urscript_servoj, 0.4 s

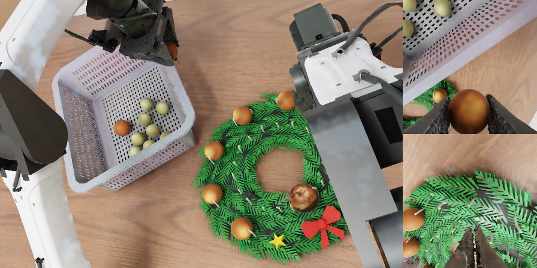R joints 24 108 70 -34 -6 67, 361 -77 66, 23 20 -95, -65 -70 -30, 0. L joints -3 128 125 -79 5 -93, 461 202 165, 12 -9 -99, 99 -2 13, 33. Camera -2 -201 699, 43 44 -79, 21 -90 -39
servoj([0.4176, 1.8829, 1.2147, -0.6015, -0.1020, 1.1748]) # right
rq_move(255) # right
servoj([-0.0545, 2.2391, 2.1902, -1.3841, 0.0861, -1.6285]) # left
rq_move(163) # left

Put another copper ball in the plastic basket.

servoj([0.4142, 1.8799, 1.2351, -0.6086, -0.1065, 1.1661]) # right
servoj([0.0951, 2.3515, 2.2944, -1.4172, 0.1082, -1.6913]) # left
rq_move(175) # left
